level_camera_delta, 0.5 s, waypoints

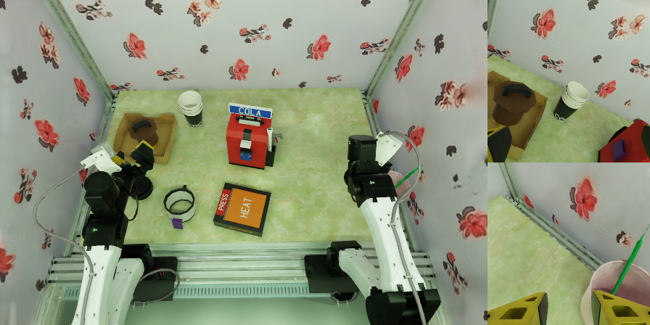R 383 725 419, 62 52 59, 71 -4 -70, 30. L -317 680 426, 3 12 99, 85 -52 4, 93. Camera 985, -1 87 49, 100 1 0

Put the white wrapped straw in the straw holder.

R381508541516423496501 L500500500
